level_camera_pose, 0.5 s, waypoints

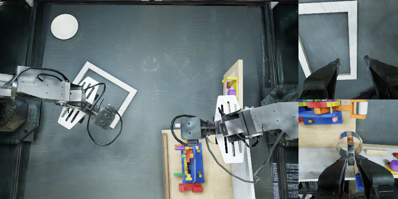R 187 667 50, 0 100 0, -3 0 100, 11. L -197 784 137, 3 100 -1, -51 1 -86, 43. Camera 857, 0 98 20, 100 0 0
R547667262500600500497500600011 L451696284503600499449501414043

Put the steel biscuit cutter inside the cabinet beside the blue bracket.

R553681239500600499495501600000 L449698284500600499449499414044
